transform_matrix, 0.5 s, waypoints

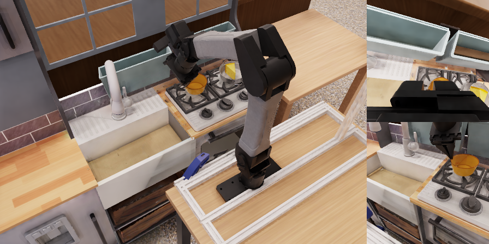R 370 -10 71, 55 -9 -83, 12 -98 19, 1. Camera -318 420 812, 56 -34 -75, -52 -85 0
matrix: 0.829 0.120 0.546 0.370 0.201 -0.975 -0.091 -0.010 0.521 0.185 -0.833 0.071; gripper: 0.001

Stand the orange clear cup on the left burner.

matrix: 0.806 0.148 0.573 0.367 0.206 -0.978 -0.037 -0.001 0.554 0.148 -0.819 0.072; gripper: 0.000
